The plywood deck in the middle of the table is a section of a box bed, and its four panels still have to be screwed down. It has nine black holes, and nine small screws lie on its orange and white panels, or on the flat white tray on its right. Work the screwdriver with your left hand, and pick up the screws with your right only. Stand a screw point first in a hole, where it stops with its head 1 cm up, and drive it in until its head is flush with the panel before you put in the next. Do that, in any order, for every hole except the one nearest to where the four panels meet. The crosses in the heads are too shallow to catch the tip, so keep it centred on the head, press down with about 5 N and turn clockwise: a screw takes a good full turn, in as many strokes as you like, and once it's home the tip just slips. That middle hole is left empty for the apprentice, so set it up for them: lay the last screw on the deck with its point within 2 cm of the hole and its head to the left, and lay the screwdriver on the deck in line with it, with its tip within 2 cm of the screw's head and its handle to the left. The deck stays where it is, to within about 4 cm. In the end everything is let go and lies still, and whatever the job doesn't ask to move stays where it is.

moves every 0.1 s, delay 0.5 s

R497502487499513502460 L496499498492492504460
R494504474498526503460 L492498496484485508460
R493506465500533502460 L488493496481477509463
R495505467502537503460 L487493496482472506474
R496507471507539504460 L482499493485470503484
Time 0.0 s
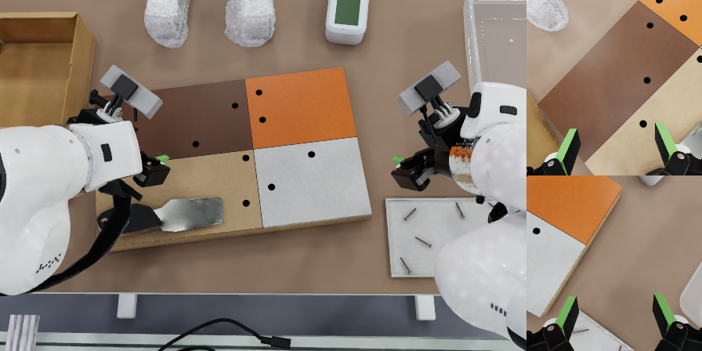C570 R552690330482586548579483559087e597578206 L446693331520587545583509445088e394581211

R496509472511539503460e450529445 L482496494487469501494
R498512473515539501467e446539442 L481495492491468500500
R498514474516539499476e447547446 L481497491492467499500
R496518478517538497485e447552457 L481499491496467498500
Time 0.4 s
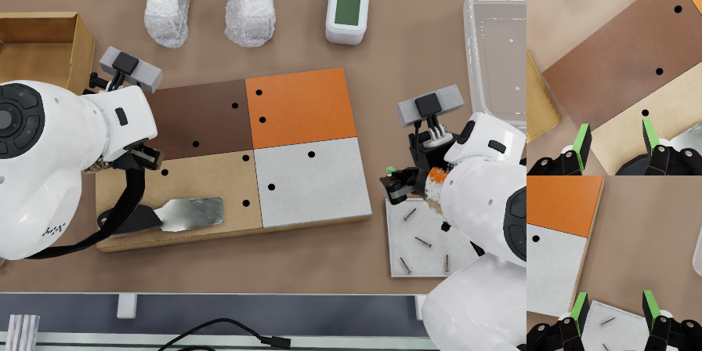C570 R549691320495586551595489528062e588581195 L442691329503596528594507467059e398581211

R494521481516536496494 L479499491497466498500
R495524490512529496500 L479499490500466499500
R497525495509522496500 L479499489501467500500
R499515500505511498500 L480501490503467502500
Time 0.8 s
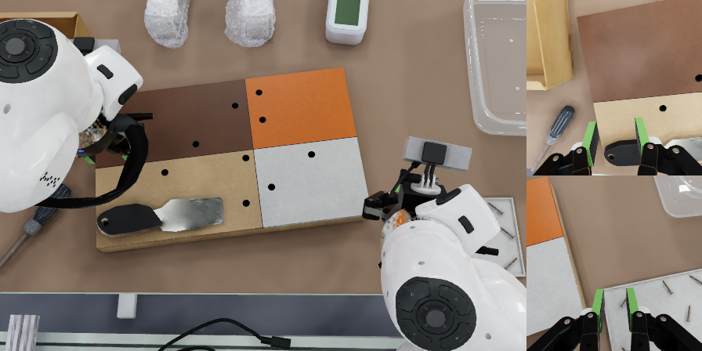C570 R548695309521578559596494473025e570592176 L434690325493599509599506513048e400581215

R499505500501503499500 L480503490504466503500
R500498499 L480503491504467506500
R501500499 L480504491504467507500
L482505492503467508500
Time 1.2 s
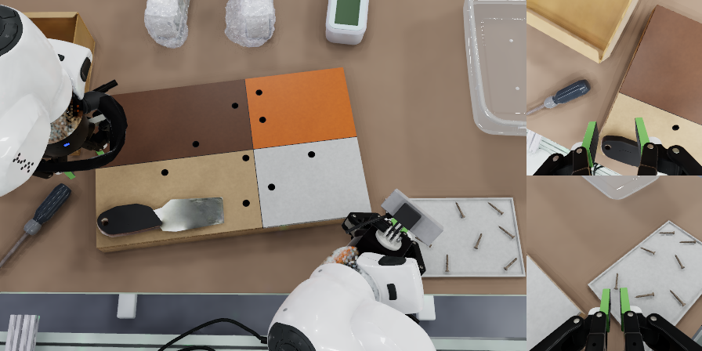C570 R547704301554563556573499431014e552610165 L425690322492600502580505560048e400581213

L482506492503468509500
L484507493501468511500
L486509494500468511500
L489510497498468511500
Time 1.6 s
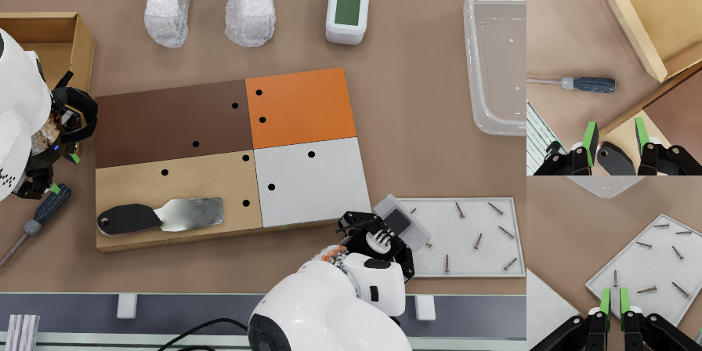C570 R547706302558561554568500427014e547614167 L416691319486599502540503592048e401581209

L489510498498468511500
L492510498496468511500
L495511498495468510500
L497511500494473508500
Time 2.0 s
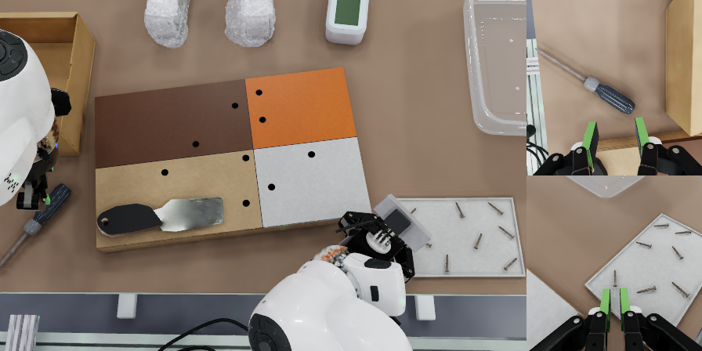C570 R547706301558561554568500427014e547614167 L409694316473596496491502600048e403581212

L499509501495479506500
L500503501498490504500
hold
L500498500
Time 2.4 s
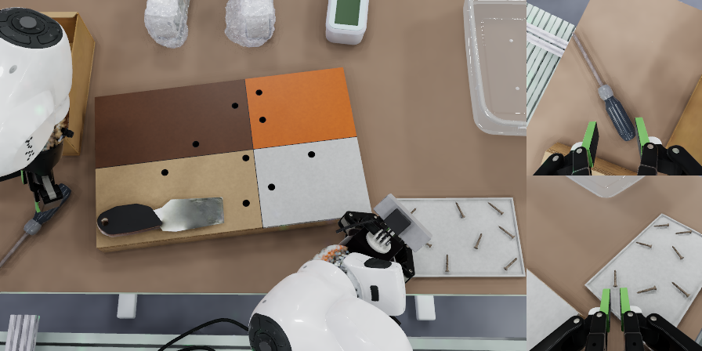C570 R547706302558561554568500427014e547614167 L404699314465591477444500583048e402582226

L500500499
hold
hold
hold
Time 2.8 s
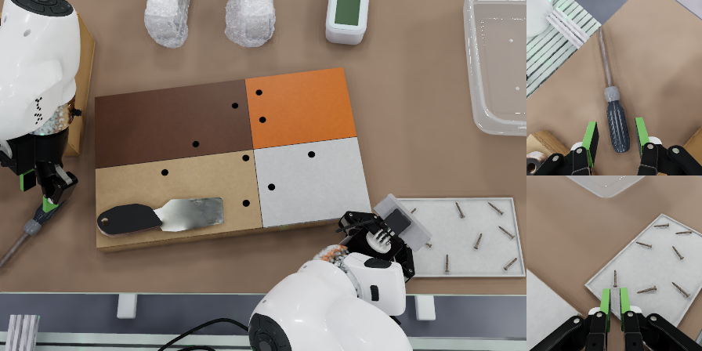C570 R547706302558561554568500427014e547614167 L404702314466587463426500567048e399584238

R508504508 L498508497
R517507516 L495516494
R519512518 L494523493500501500500
R512513514 L495523495500502499500
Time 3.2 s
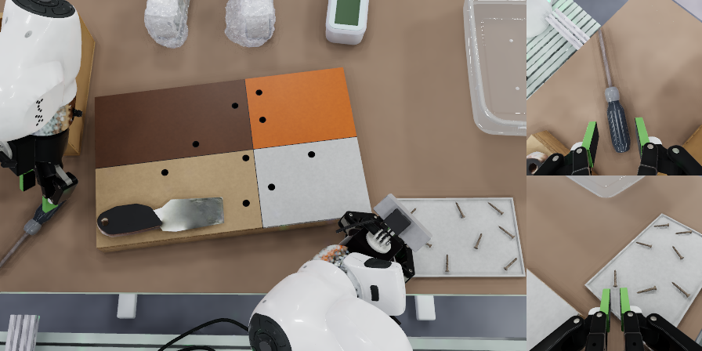C570 R547706302558561554568500427014e546614168 L404702314466587464426499567048e399584238

R503511504 L497518497
R500508500 L498515498
R499504499 L498509500
R499502499 L499505500
R499502499500500500485 L499501500500501501460
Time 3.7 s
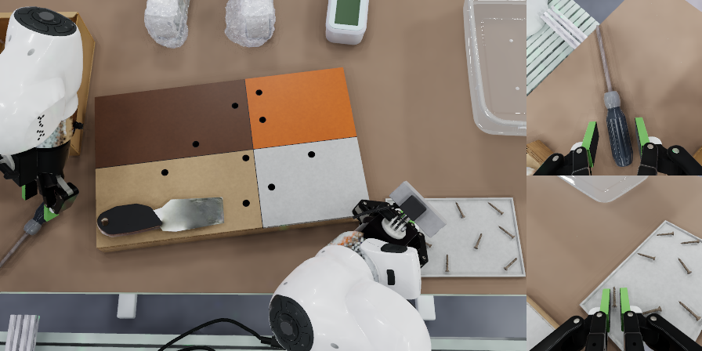C570 R553710307558561554568500427014e543614171 L402708312466587464427499568048e398585239

R499502499500500500485 L500501500500501501460
R499502499500500500487 L500501500500500500460
R499501499500500500495 L500501500500500500466
R499501499500500500495 L500501500500500500474
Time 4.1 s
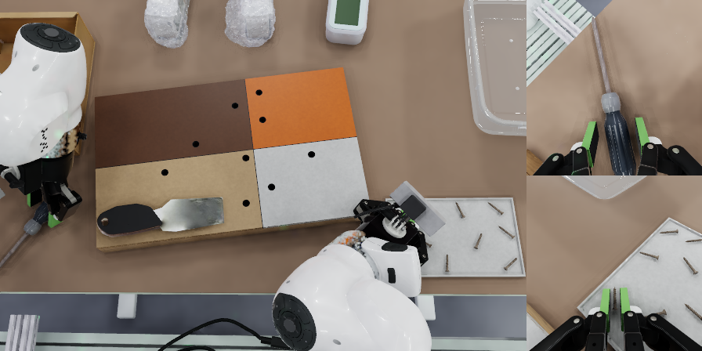C570 R554712308558561554568500427014e541615173 L402714311466587464427500569048e398585241

R499501499500500500495 L500500500500500500475
R496490499500495500495 L501485500500500500475
R492478499500490500495 L502469501
R486471499497477503495 L507451503506504494490
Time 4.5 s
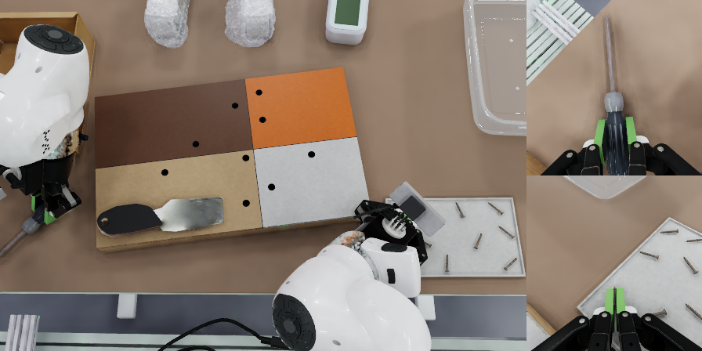C570 R554712308558561554568500427005e541615173 L401714311465587465428499569026e398585241

R485473498493468505495 L512446504511508488490
R484479500490464506495 L515451502515510484490
R481481502489465504495 L517457503515510483490
R474483504488465502495 L523463508514511482490
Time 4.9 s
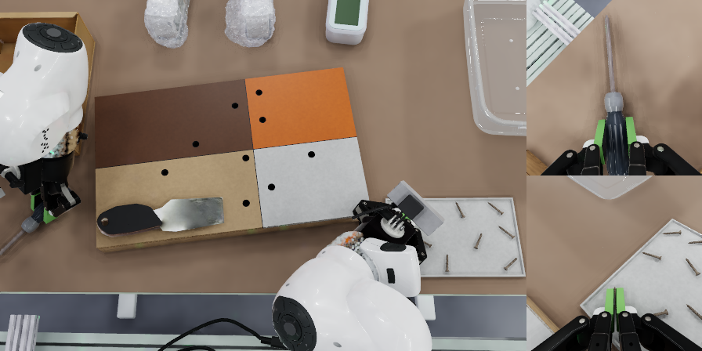C570 R552710308556561557572500430005e543614172 L402711311465587465428499569026e398585238

R474486504487465501495 L525464508513511481490
R473489505487465500495 L528467509513511480490
R472490506487465498495 L529469510513511480490
R469490507487465495495 L530474510511511480490
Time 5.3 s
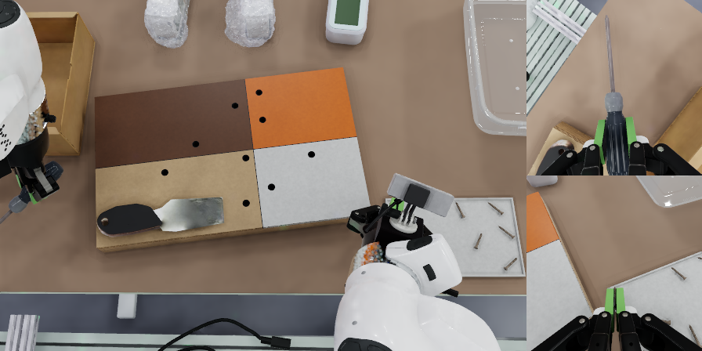C570 R543700308522569569595500470005e560600172 L407690314478596483436499577026e402581216

R465491506486461493495e543490556 L531476511510511479490
R461494508485457491495e524496554 L530480511510511479490
R457497510484454489495e504500555 L530482511510510478490
R452498511485451487495e485504553 L531486509508510478490
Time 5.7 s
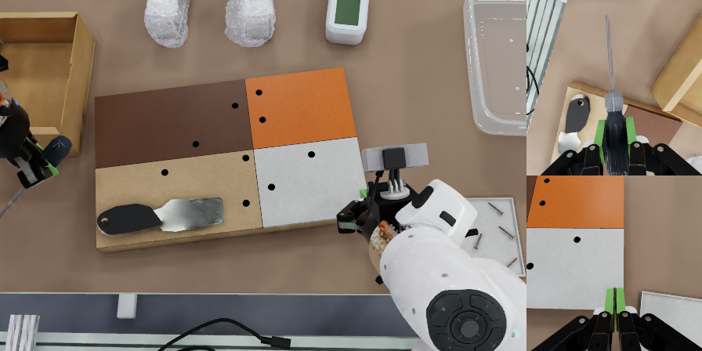C570 R531695311488580558598500520005e581583191 L418675318505600504450499586026e402582200

R448497510486450485495e471508550 L529489510508511478490
R448496511488453484495e460512547 L526494511507512477490
R452497512491459485495e457516544 L524497510506511477490
R468499510496472488495 L520501508505511477490
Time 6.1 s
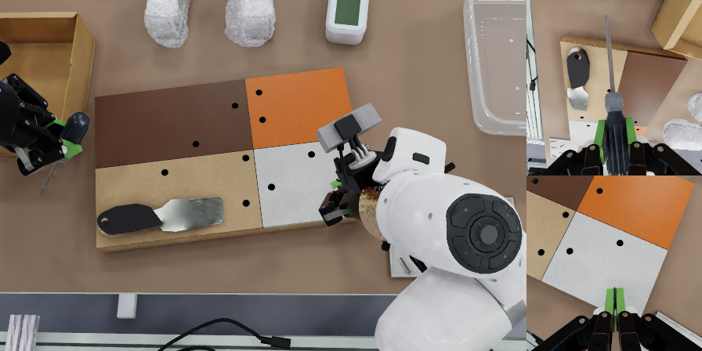C570 R520691314475588539582498558005e593579208 L431665323536592514464500593026e397583196

R481500506499481491495 L518502507504511477490
R494499502500491495495 L512509506503508483490
R500499502 L507515506502504491490
R505502502 L505507502501501497490
